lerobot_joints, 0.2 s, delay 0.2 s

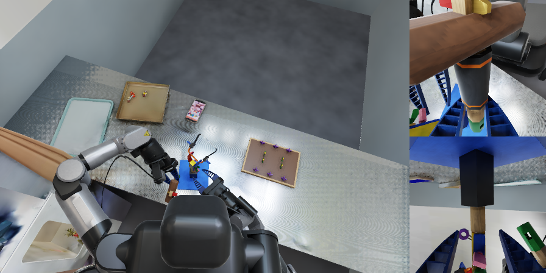R joints 17 -28 25 -129 -54 20 48, 332 -25 133, 70 66 -26, -69 73 1, 54. L joints -86 64 -81 -91 -41 -77 37, 280 82 195, -50 -48 -72, -39 87 -31, 24. Camera 30 -36 1193, 43 -1 -90, 1 -100 2
{"right_j1.pos": 17.3, "right_j2.pos": -28.3, "right_j3.pos": 24.8, "right_j4.pos": -128.6, "right_j5.pos": -53.7, "right_j6.pos": 19.9, "right_j7.pos": 47.7, "right_grip.pos": 53, "left_j1.pos": -85.9, "left_j2.pos": 63.6, "left_j3.pos": -81.5, "left_j4.pos": -91.0, "left_j5.pos": -41.3, "left_j6.pos": -77.3, "left_j7.pos": 36.5, "left_grip.pos": 23}

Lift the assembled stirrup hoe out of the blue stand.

{"right_j1.pos": 14.3, "right_j2.pos": -24.8, "right_j3.pos": 25.1, "right_j4.pos": -125.6, "right_j5.pos": -51.7, "right_j6.pos": 21.3, "right_j7.pos": 48.0, "right_grip.pos": 39, "left_j1.pos": -85.9, "left_j2.pos": 63.6, "left_j3.pos": -81.5, "left_j4.pos": -91.0, "left_j5.pos": -41.3, "left_j6.pos": -77.3, "left_j7.pos": 36.5, "left_grip.pos": 0}
